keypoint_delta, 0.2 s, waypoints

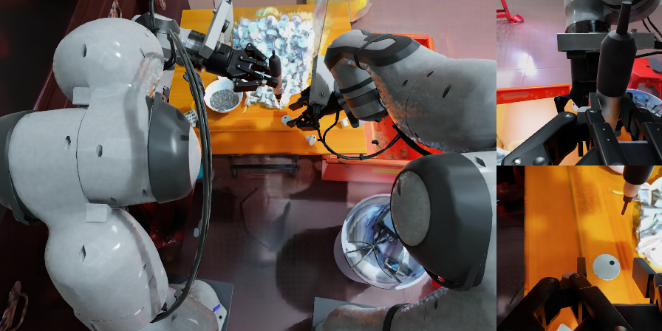R 70 770 472, -69 71 11, 16 1 99, 52. L 18 620 488, 93 27 -23, -24 0 -97, 26. Camera 1310, -7 92 38, 100 7 0

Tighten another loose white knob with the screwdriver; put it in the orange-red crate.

R491523503498499495499498504 L500500500506500525493500475
